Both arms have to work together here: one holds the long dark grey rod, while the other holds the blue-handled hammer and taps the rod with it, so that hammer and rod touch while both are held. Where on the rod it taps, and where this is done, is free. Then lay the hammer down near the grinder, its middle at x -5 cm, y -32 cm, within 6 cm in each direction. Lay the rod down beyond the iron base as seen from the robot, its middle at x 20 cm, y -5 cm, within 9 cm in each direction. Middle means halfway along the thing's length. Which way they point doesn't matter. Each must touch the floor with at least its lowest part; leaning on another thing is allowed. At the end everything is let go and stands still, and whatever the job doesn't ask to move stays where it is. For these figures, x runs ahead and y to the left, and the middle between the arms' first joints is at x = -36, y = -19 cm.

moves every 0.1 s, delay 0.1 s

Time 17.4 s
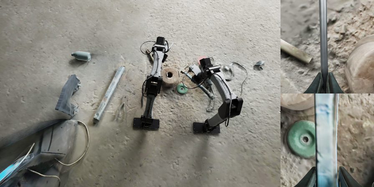C573 R602790362481597516580506560026 L544789410518595525586497448007

R518537519511526500490 L506538533502475502493
R511537520512517500490 L498545524503482502493
R506539521513511500490 L495548522505488502493
R504536521512507500490 L494549521506492502493
R503536521511505500490 L496544523508494501493
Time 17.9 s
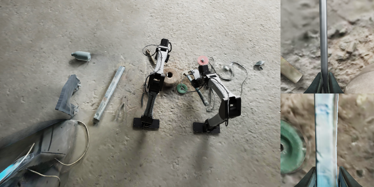C573 R606808362486597521590504544026 L546806411512597521593496464007

R503529519510504500490 L497533526510495501493
R503521518509504499490 L497526525510496501493
R503510517509503499490 L497516524509496501493
R504507513507503499490 L496510521508496501493
R505506508505503499490 L496508519506496502493
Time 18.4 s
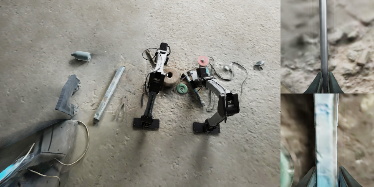C573 R606816365485596525590503543026 L546814414513596525593497464007

R505504506504503498490 L495508516506496502493
R505504505504503498490 L495508516505496502493
R505504506504503498490 L495508516505496502493
R505503505503503499490 L496506514504496502493
R504502503502503499490 L497503510503497501493
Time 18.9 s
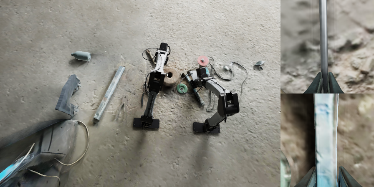C573 R606817366486595528591501542026 L546816416512595528594498466007

R503501502 L498501506502498501493
R502501502 L498499503
R501501502 L499498502
L499498501
L500498500
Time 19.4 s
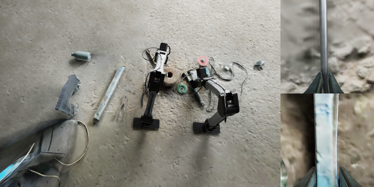C573 R607817366487595528591500541026 L546817418510595530595500468007

L501498499
L501498499
L501498499
L501498499
L501498500
L500498500
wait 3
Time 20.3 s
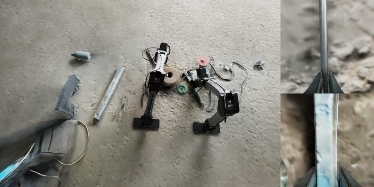C573 R607817366487595528591500541026 L546817417510595530595500468007

R500501501501500500517 L500499500501500500520
R500501501501500500517 L500499500501500500520
R500500501501500500515 L500499500501500500516
R500502494
R500504489495498499500
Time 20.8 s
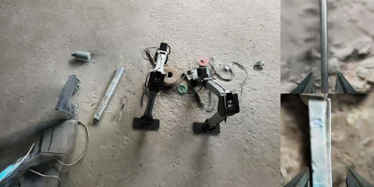C573 R607816369486593534592500539042 L546816418510595530595500468026

R500504489495498499500
R500495489495498499500 L500491498
R500485491496498499500 L500482498
R500465494498499499512 L499463496499500500511
R500445498501499500512 L499445497500500500511
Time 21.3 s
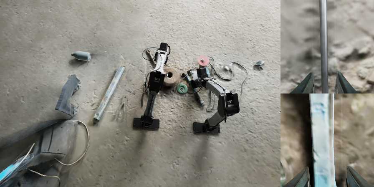C573 R607816366487595528592501539044 L546816418510595529595500468029

R500432498503499500516 L498433494501500500516
R501432492501499500510 L497430487500500500511
R502448486498499499511 L496443482498500500511
R503461483496499499506 L496457481496500501506
R503479485496499499500 L496478483495500501500
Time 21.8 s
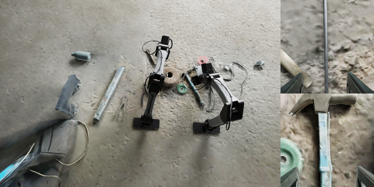C573 R607793366486594532592500539068 L546791418511593534595500468052

R502488489497499499500 L497491486495500501500
R500491494 L497499489496500501500
R500491498 L498498493
R499490501 L499497495
R499489502 L499497495
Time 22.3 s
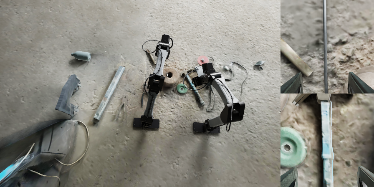C573 R608792363487595527592501539068 L545790416510595531595500468052

R499490503 L499497496
R500492502 L499496498
R500496501 L500496499
L500497500
hold
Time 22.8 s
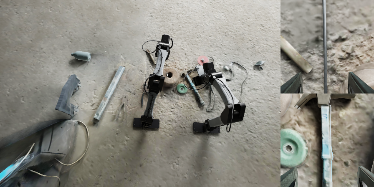C573 R608789363487595529592500540068 L545789414510595530595500468052

hold
hold
hold
hold
hold
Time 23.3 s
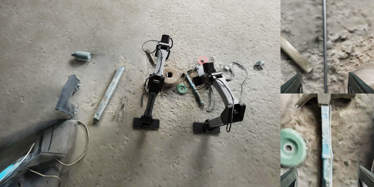C573 R608789363487595529592500540068 L545789414510595530595500468052

hold
hold
hold
hold
hold
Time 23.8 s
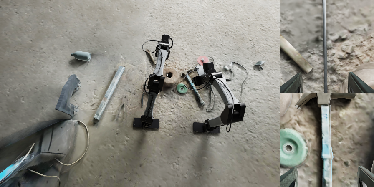C573 R608789363487595529592500540068 L545789414510595530595500468052

hold
hold
hold
hold
hold
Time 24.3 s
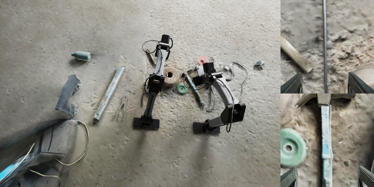C573 R608789363487595529592500540068 L545789414510595530595500468052

done
